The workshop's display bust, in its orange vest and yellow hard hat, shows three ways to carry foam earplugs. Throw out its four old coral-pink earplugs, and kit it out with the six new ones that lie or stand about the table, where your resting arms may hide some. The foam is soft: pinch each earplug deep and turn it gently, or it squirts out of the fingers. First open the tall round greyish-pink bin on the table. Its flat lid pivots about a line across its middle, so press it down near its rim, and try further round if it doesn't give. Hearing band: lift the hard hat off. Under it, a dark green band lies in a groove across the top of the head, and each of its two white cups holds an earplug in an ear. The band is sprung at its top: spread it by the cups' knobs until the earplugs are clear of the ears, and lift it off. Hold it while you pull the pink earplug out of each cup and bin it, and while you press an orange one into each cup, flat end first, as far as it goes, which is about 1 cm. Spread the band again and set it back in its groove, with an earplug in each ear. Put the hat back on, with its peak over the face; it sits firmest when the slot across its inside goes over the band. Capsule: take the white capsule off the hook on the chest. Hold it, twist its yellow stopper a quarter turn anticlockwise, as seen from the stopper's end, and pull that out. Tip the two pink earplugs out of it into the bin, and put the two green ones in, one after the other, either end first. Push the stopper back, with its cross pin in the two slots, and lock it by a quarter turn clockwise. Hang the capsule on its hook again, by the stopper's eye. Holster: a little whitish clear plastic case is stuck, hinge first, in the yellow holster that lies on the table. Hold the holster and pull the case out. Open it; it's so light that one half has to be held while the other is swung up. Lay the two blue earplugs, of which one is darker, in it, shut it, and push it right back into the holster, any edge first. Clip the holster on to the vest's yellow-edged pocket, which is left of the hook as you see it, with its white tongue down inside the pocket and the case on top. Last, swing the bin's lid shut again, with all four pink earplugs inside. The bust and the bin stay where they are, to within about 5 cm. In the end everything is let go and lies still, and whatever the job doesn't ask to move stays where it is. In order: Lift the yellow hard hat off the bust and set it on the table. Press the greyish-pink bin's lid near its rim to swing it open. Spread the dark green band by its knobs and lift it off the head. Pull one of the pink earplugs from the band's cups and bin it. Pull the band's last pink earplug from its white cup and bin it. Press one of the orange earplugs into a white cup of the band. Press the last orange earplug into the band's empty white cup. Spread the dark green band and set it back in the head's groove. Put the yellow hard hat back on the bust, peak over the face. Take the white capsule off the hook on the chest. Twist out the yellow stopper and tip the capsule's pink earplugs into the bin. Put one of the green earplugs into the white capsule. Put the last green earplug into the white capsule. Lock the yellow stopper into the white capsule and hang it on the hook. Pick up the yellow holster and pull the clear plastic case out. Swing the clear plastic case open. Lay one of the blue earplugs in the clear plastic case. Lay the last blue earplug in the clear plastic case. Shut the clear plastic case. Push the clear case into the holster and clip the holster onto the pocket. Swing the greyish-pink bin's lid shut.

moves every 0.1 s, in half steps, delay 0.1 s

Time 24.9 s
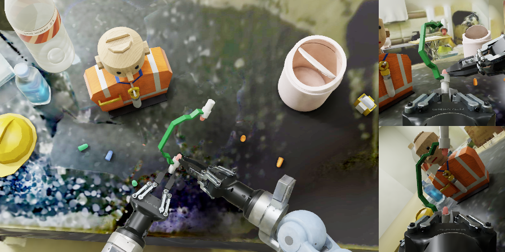C572 R493776320419519555550572548018e609739209 L490783318547520586586513450015e412736179

R488504505
R490502505
R492504501
R496504498
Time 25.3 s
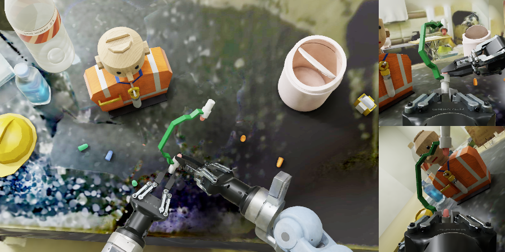C572 R491776322419519555550572548018e607740210 L490783318547520586586513450015e412736179

R496504496
R496502496
R498502498
R498502498
R498502498
R498502498
R498502498
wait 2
R498500498500500500488
R498500498500500500488
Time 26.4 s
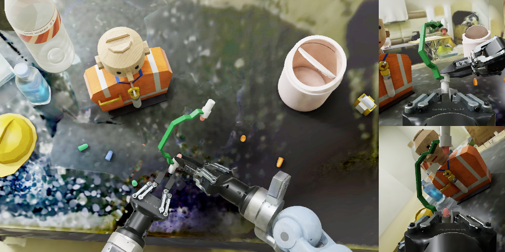C572 R491776321419520555550572548013e607740210 L490783318547520586586513450015e412736179

R500500498500500500493
hold
hold
hold
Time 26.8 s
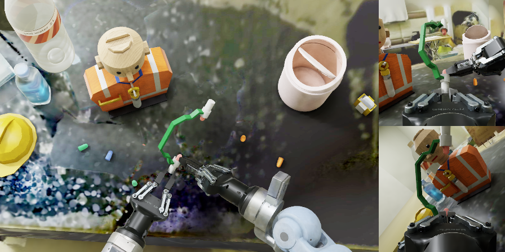C572 R491776321419520555550572548003e607740211 L490783318547520586586513450015e412736179

hold
R504494504
R505490508
R509486511
R509484513
R509484515
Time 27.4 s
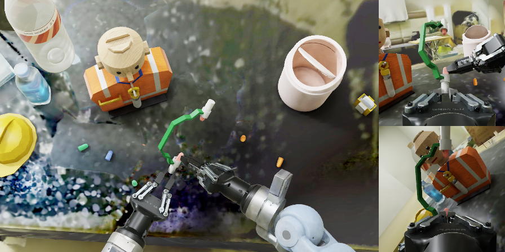C572 R492775322419520554550572548003e608740211 L490783318547520586586513450015e412736179

R507484513
R505488508
R502494504
R500498502
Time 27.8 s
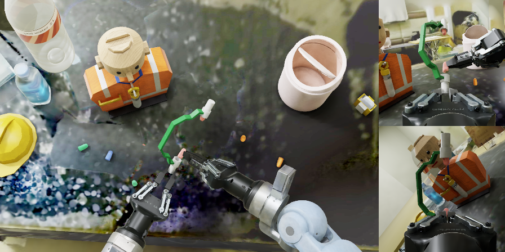C572 R493773324419520555550572548003e610739211 L490783318547520586586513450015e412736179

hold
R500498502
R500498502
R500498502
R529488490500502496500
R558478476500504494500
R580452498497514482500
R590430529494522469500
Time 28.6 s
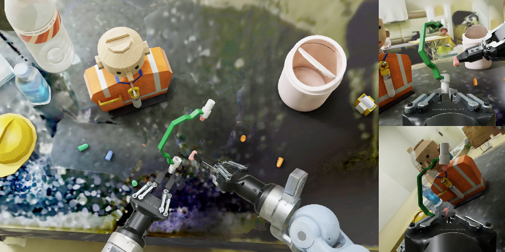C572 R502771323422525557556570545003e614735208 L490783318547520586586513450015e412736179

R589400543499524466500
R587402543499526464500e519486511
R585402543499524466500
R585400547499524466500
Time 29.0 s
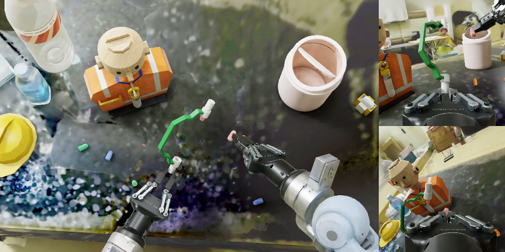C572 R524754332447549569582551527003e620730211 L490783318547520586586513450015e412736179

R588404551499524464500
R586406553501522464500e521484614
R593418563501518462500e544454630
R597430568499514458500
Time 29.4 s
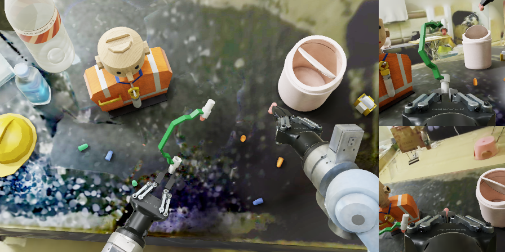C572 R545738343475563574596525510003e624726228 L490783318547520586586513450015e412736179

R598460578501504456500
R598482586501494456500e590346583
R588528583497482460500e585334549
R574552584499472466500
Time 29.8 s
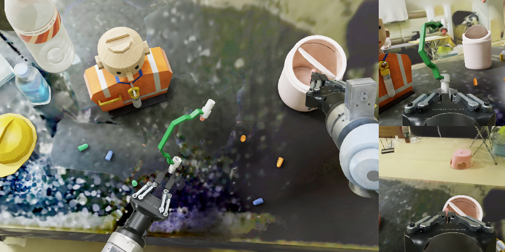C572 R562734359491567574599496516003e636704246 L490783318547520586586513450015e412736179

R569578573496468470500
R563582571496466472500
R550576560496474480500
R536564553497484486500
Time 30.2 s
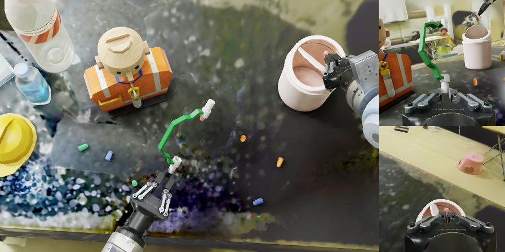C572 R572749373486570570589478540003e641688252 L490783318547520586586513450015e412736179

R515558543498494494500
R503558536
R500534520e491502519
R504510506e501486508
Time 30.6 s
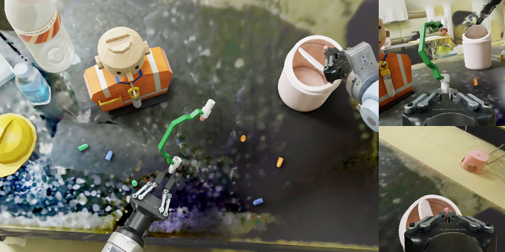C572 R573760380485571569587476543003e639691256 L490783318547520586586513450015e412736179

R508496505
hold
hold
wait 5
R500500500500500500517
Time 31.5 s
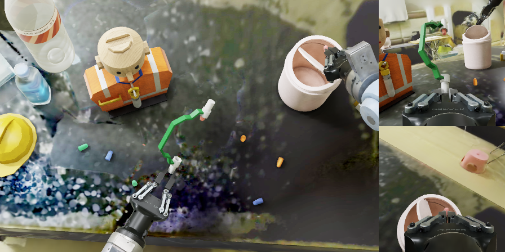C572 R574759380486571569587476543003e639690257 L490783318547520586586513450015e412736179

R500500500500500500517
R500500500500500500512
hold
hold
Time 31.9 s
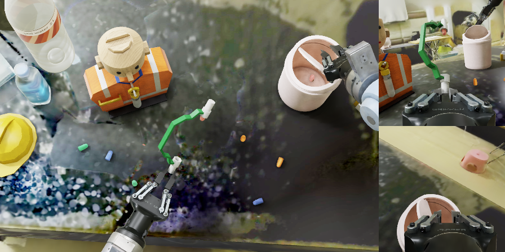C572 R574759380486571569587476543020e639690257 L490783318547520586586513450015e412736179

hold
hold
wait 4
R501484490
R504468478
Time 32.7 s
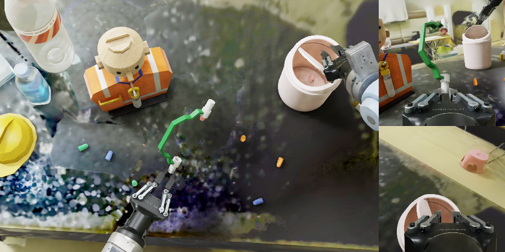C572 R574759380486571569587476543020e639689256 L490783318547520586586513450015e412736179

R502458474
R500460472
R475460464505506512500e518462479
R453460454512514525500e518464475
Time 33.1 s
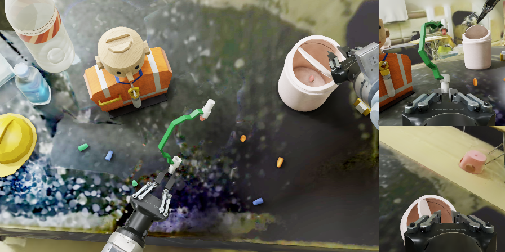C572 R575749375486569571590479539020e643683251 L490783318547520586586513450015e412736179

R427456432515520535500
R414448417517524543500
R403444410517524545500
R403444410516524547500
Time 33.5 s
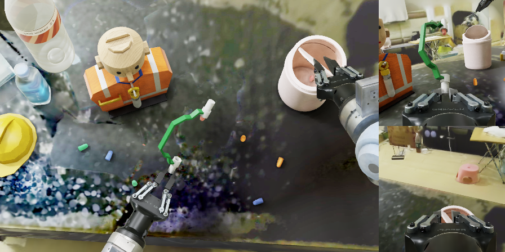C572 R563739364483555582598499521020e645679247 L490783318547520586586513450015e412736179

R395452410518520552500
R391462407518518554500
R384492411514506555500e472602496
R380514419514494557500e466614477
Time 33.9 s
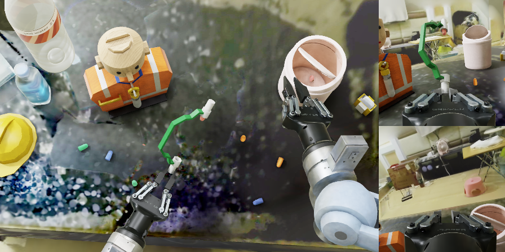C572 R539728346477531592592539510020e642691247 L490783318547520586586513450015e412736179

R398556440512482551500
R407590457511470543500
R430614477510464531500
R435620487510460527500e465576459
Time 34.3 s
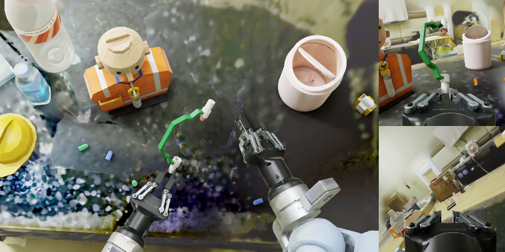C572 R516739335449509586567566533020e636708241 L490783318547520586586513450015e412736179

R452606498510468523500e455584456
R466596501507476519500
R488556505503490508500
R504524506e491514491
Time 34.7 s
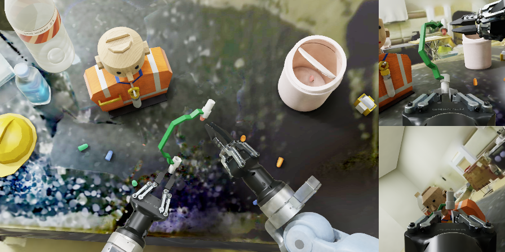C572 R508754334434495575550571549020e630719237 L490783318547520586586513450015e412736179

hold
hold
hold
hold
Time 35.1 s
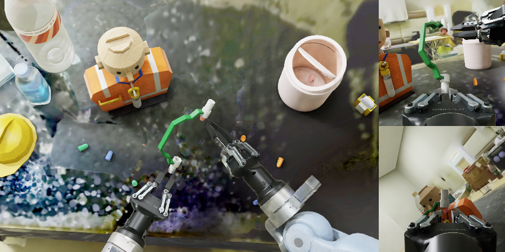C572 R508756334434495575550572548020e628721236 L490783318547520586586513450015e412736179

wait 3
R491500507
R487498513
R489498515
R495502510e489514485
R495502508e489516481
